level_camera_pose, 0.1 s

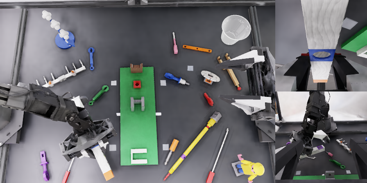R 172 487 166, -100 -5 1, 1 0 100, 61. L -123 739 29, 22 87 -44, 88 2 47, 24. Camera 800, -1 96 29, 100 1 0
R543622291400495501501500600061 L469685257522587456588502547024

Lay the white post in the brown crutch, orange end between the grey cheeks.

L470683258523587456588501547000
